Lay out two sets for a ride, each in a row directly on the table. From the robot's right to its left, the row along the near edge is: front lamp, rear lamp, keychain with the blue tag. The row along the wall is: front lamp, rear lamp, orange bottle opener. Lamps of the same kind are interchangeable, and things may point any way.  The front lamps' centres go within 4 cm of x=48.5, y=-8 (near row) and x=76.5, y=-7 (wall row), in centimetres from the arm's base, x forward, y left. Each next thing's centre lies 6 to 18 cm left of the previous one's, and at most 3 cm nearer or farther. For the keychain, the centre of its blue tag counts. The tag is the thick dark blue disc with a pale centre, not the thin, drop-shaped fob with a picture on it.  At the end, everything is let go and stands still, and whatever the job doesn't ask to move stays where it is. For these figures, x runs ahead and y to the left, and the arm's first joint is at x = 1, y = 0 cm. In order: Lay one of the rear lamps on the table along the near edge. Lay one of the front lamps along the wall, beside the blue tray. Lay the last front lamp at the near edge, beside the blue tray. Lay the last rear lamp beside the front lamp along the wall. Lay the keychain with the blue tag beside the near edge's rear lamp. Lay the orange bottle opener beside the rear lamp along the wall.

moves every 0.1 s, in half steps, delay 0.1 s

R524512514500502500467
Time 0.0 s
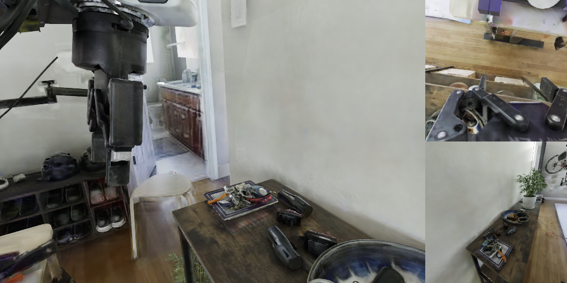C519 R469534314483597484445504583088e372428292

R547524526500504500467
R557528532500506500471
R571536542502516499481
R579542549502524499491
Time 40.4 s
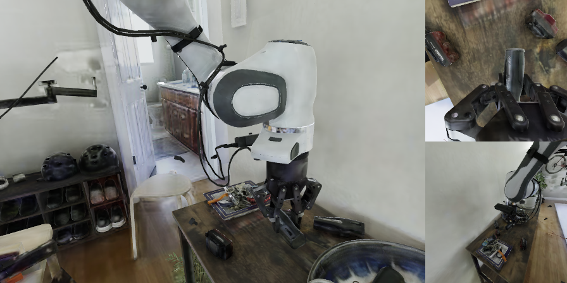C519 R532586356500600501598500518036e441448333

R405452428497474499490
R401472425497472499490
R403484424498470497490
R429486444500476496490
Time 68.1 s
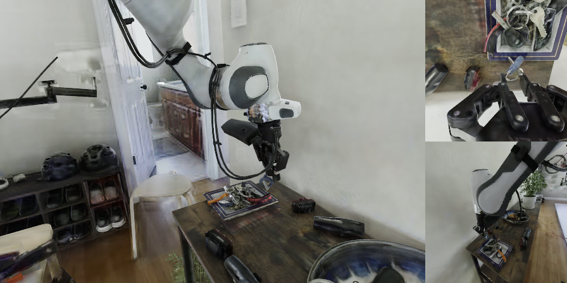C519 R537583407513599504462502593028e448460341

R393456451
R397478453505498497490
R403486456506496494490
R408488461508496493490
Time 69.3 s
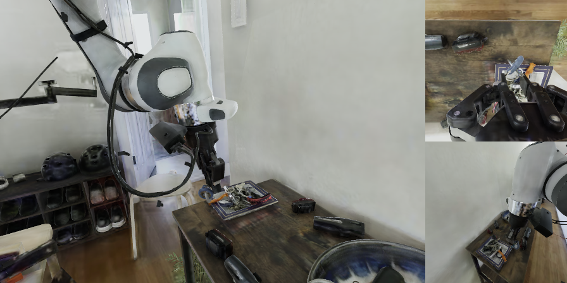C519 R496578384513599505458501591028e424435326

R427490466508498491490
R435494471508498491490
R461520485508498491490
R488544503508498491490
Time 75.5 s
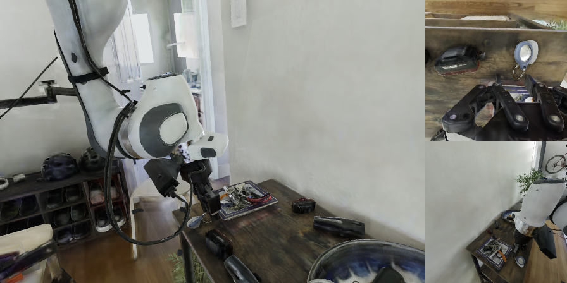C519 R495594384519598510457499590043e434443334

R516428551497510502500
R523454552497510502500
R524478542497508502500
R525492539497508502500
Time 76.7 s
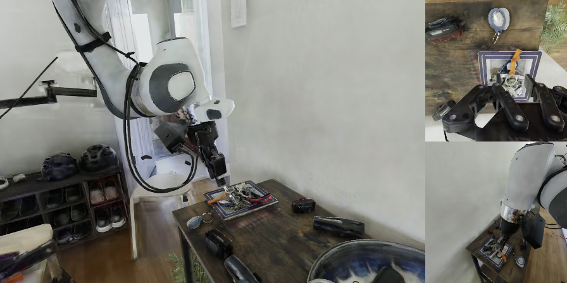C519 R500579397520598509462499593043e428438331

R507510524497508502500
R507510519497506502500
R507512517497506502500
R506514515497506502500
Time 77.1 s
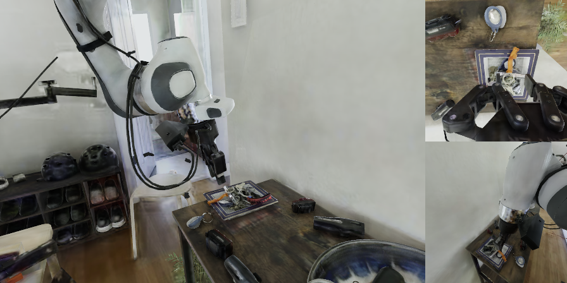C519 R500579398520598509463499593043e428439332

R505514513497506502500
R505514513497506502500
R505512513
R506508510
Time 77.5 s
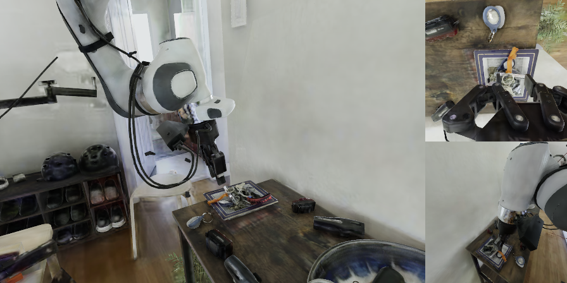C519 R500580399519598508464500593043e429439333

R505506504
R505502497
R503498494
R501496495
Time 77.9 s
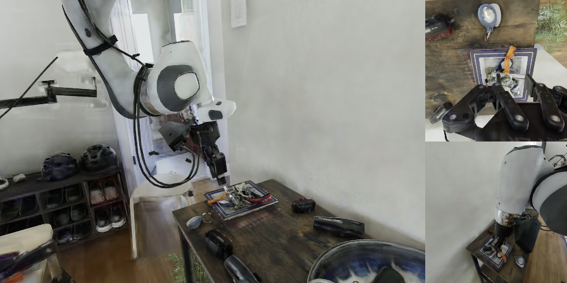C519 R501581400519598507466500594043e430441334

R500496496
R498496497
R497496499
R497496499
R498496497
R498496497
R500496496
R498496497
R498496497
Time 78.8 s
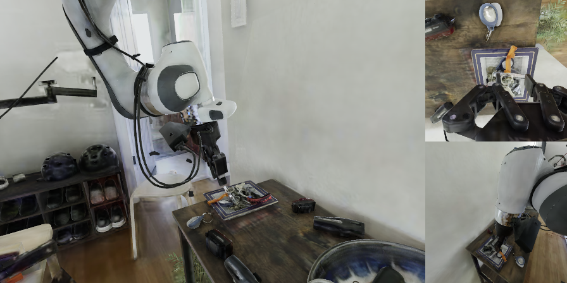C519 R501581400519598507466500594043e430441334

R498498497
R496498498
R496500498
R496500498
hold
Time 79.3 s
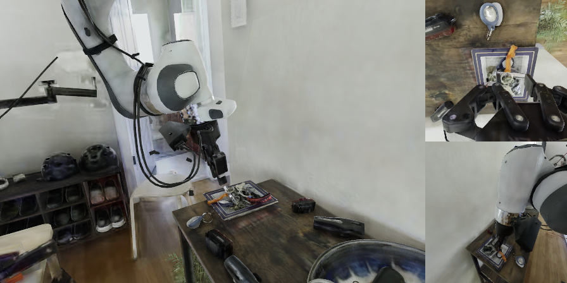C519 R501581400520598507465500594043e429440334

hold
hold
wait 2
R501516502504500491491
R502532503508498482491
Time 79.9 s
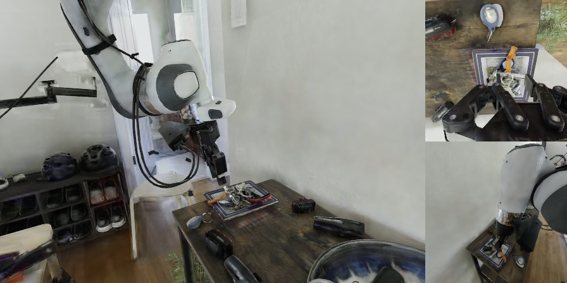C519 R501581400520598507465501594041e429440335

R504548507513498470493
R502562511516498468500
R499556514514498476500
R501554518509498483500
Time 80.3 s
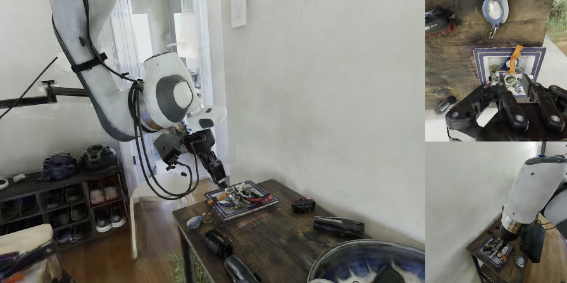C519 R501585399533594511465501594033e426442340

R510546517507498489500
R516540516506498490500
R519532512505498493500
R519530512503498494500
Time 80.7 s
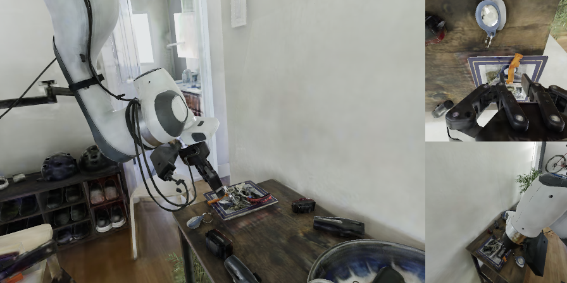C519 R500590399538592513465501594033e423447350

R520528514
R521526516
R515522514
R509520511
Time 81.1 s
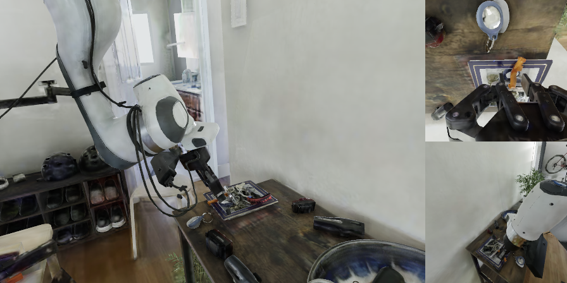C519 R501593399538591513465501594033e422449353

R506516510
R506514510
R506512510
R508512509
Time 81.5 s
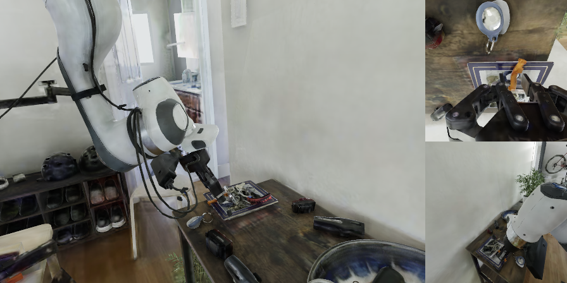C519 R501594399539591513465501594033e422450354

R508510509
R508510507
R508508507
R507504508
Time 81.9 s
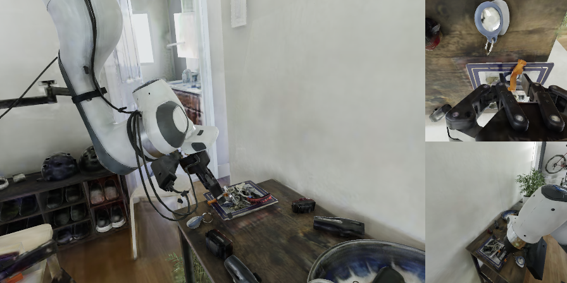C519 R501595399539591515465500594033e422451356

R506502506
R505498504
hold
hold
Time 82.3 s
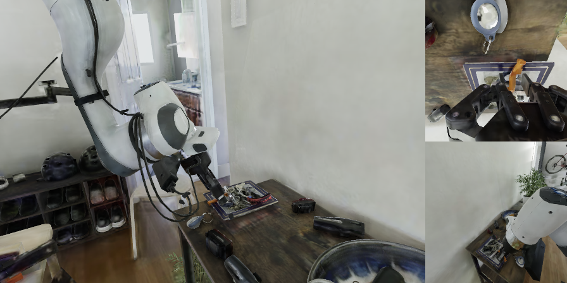C519 R501595400540590515465500594033e422452357

hold
hold
hold
hold
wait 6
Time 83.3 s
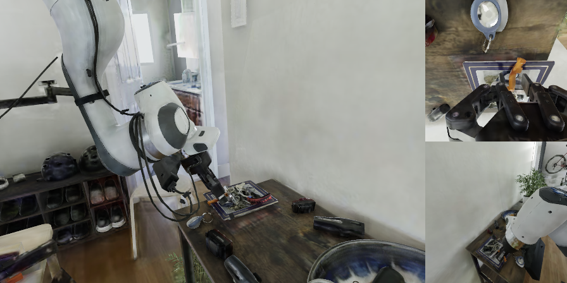C519 R502595400540590515464500593033e422452357

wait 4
R498498497499500503467
R496498498499500503467
R496498500499500503470
R494498501498500501481
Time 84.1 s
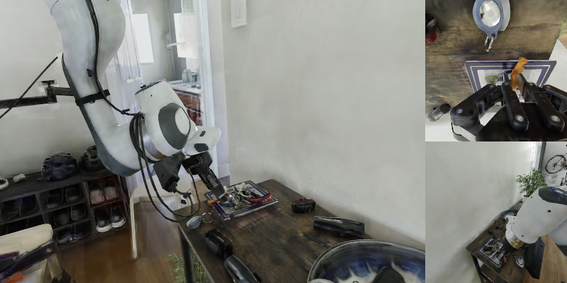C519 R502595400540590515464500593015e423452356

R494500501500500500489
R494500501500498500489
R496502500500498500489
R497500502
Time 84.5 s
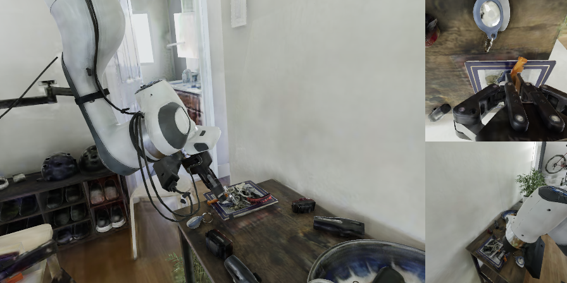C519 R502595400539591515464500593011e423452356

hold
hold
R485498495
R471496489
R460490484
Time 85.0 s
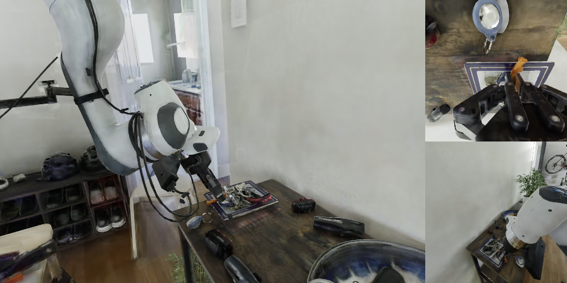C519 R501595400539591515464500593011e422451356

R454486480
R465460483
R480434489
R524412502503508501490
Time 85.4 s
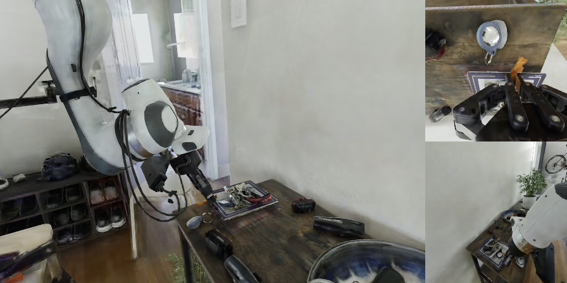C519 R494593398539591514462502592011e418449355

R562402508502510503490
R589422518500510507490
R607444526500510507490
R614470529500510507490
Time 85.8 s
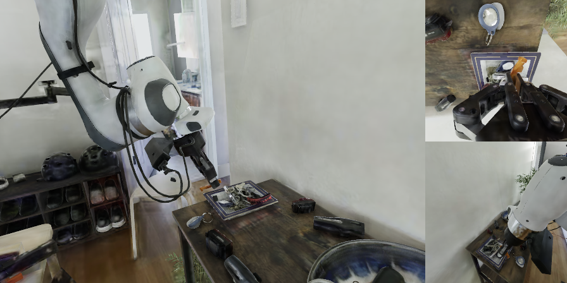C519 R500582399537592513465501594011e420442344

R589496530500508507490
R584514534498508508490
R588524537497510511490
R594528538497512511490
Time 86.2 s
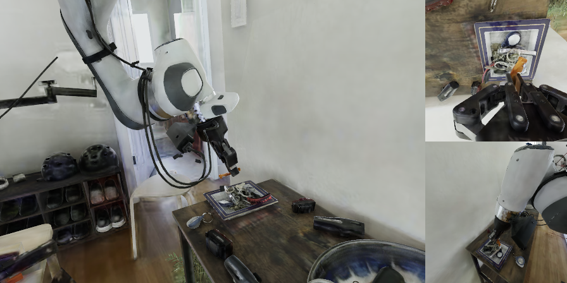C519 R512576401535593511468501595011e428442338

R606528540498512513490
R612530542498512513490
R609530541498512513490
R610534543498512513490
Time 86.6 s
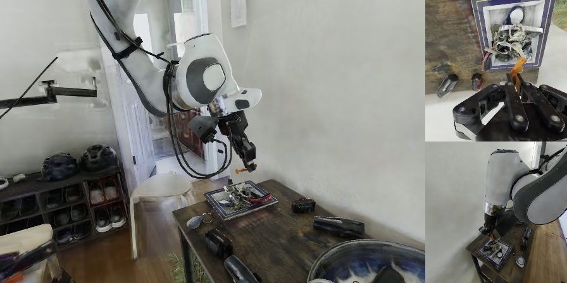C519 R524576405530595507472501596011e435446339

R611536544499512514490
R607538545501512513490
R603560542503512512490
R597580541502510511490
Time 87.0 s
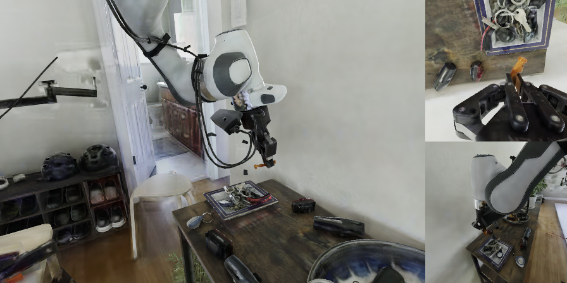C519 R537576408526597504476502597011e442454341

R576584535502508508490
R555598528503506505490
R536602523503504505490
R524590518503504505490
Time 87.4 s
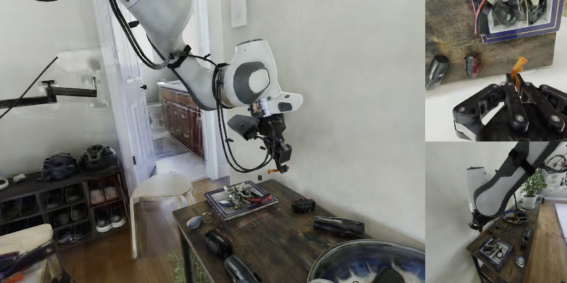C519 R546583411523597503479502598011e449464345

R521582516504504502490
R517574513505504501490
R516566512505504501490
R517558513507504500490
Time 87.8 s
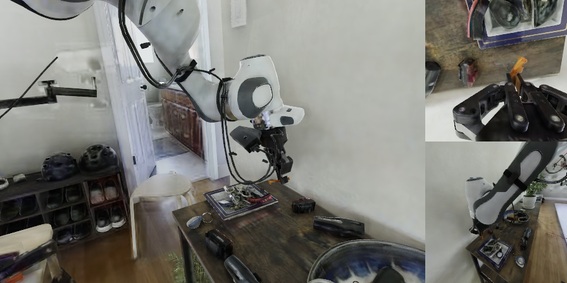C519 R547591412522598502478503598011e451470347

R519554512507504500490
R519550512506504499490
R518550511506504499490
R516546512506504499490
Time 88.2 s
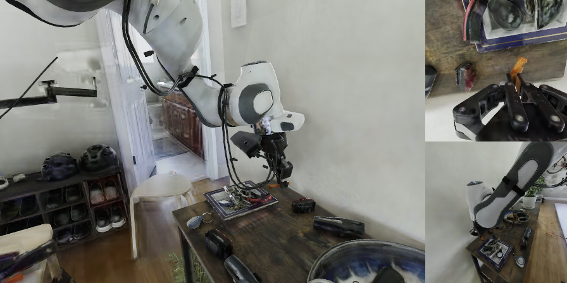C519 R547595412521598502478503598011e452473347

R510542510506504499490
R506538506506504499490
R503536505506504499490
R503534505506504499490
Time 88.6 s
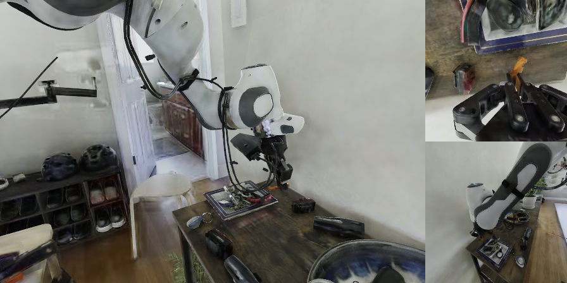C519 R547596412521598502478503598011e453474348

R503534505506504499490
R503534505506504499490
R503534505506504499490
R502532503506504499490
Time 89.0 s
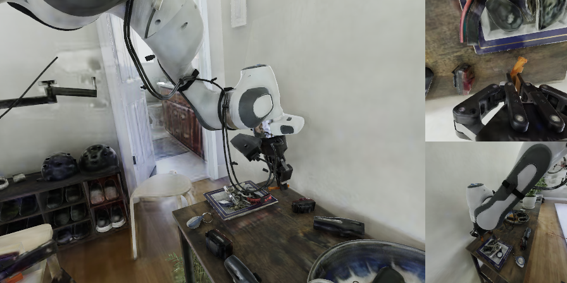C519 R547597412522598502478503598011e453474348

R502532503506504499490
R504530502504504500490
R504522500
R506510499
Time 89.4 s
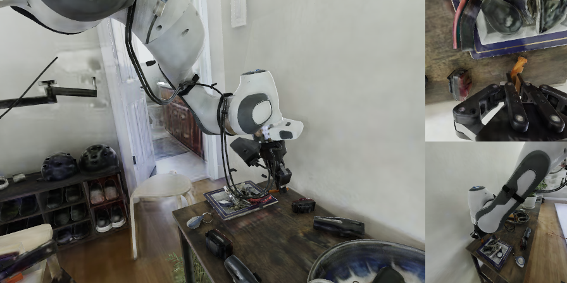C519 R546600413522598504479501598011e453475348

R509498499
R507498500
R505498501
R505498501
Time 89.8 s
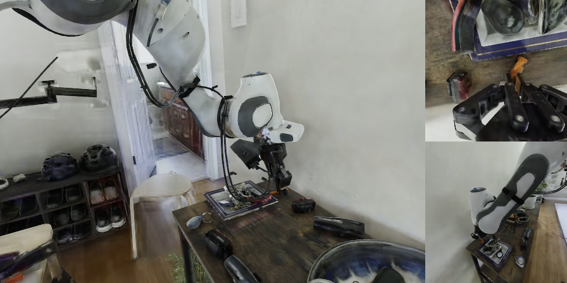C519 R547601412522598504480500598011e454476348

hold
hold
hold
hold
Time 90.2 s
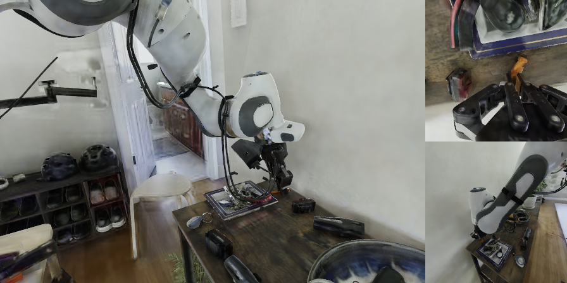C519 R547601413522597505480500598011e454477348

hold
hold
R497500499498500501521
R497498499498500501521
R497498499498500501520
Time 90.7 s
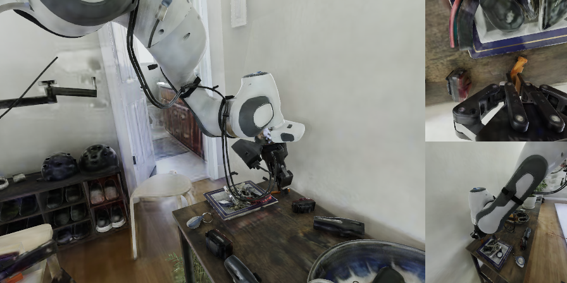C519 R547601413522597505480500598016e454477348

R496498498498500501511
R490474494
R485448490
R484410479
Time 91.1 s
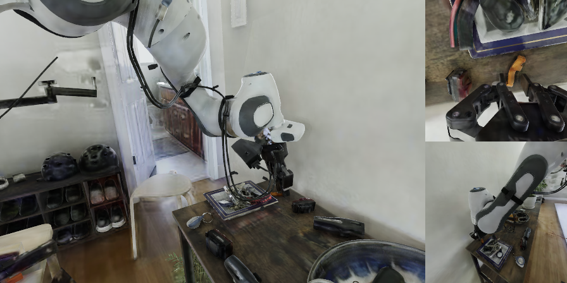C519 R547600413522597504480500598031e453476348

R479378468
R469372453
R459376441
R452400433
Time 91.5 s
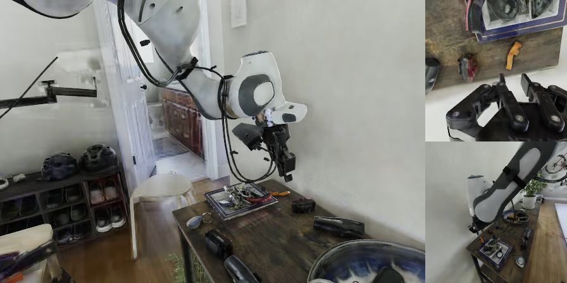C519 R549586412524597504481500598031e451468345

R449420432
R457440442
R465454455500496504500
R470470469500494504500
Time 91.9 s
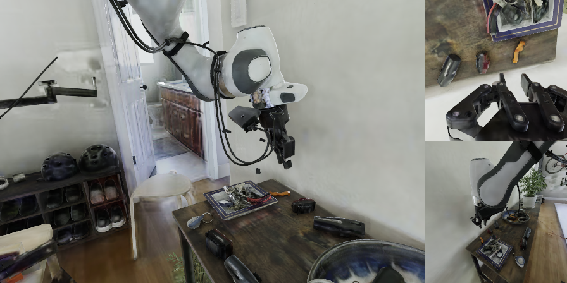C519 R546574405524597503483501598031e446458341

R474482478500494504500
R477490483500494504500
R479492487501494502500
R480492489501494502500
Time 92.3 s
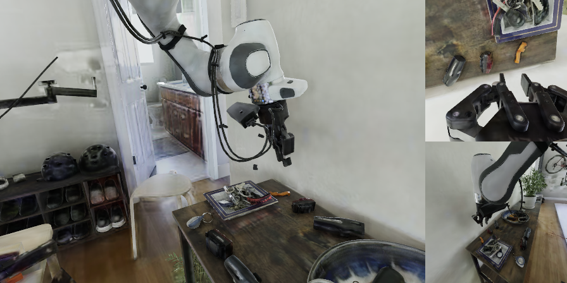C519 R545572404523597503483501599031e445455339

R480492489501494502500
R483490491501494502500
R490492494
R495494499
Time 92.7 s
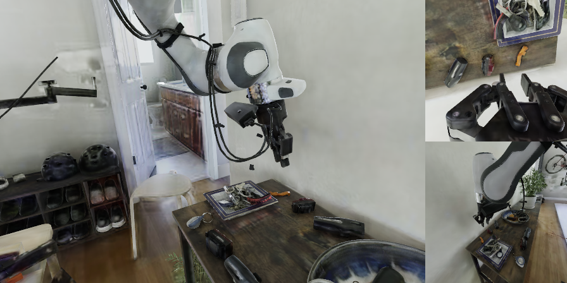C519 R543572402522598503481501598031e444454339

hold
R500502504
R503504505
R506504506
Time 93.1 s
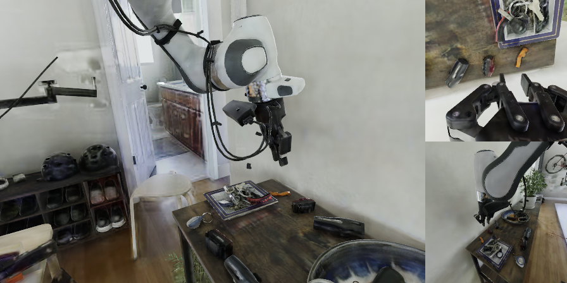C519 R542571401521598503480501598031e443452338

R505504504
R506504503
R505504501
R504504502
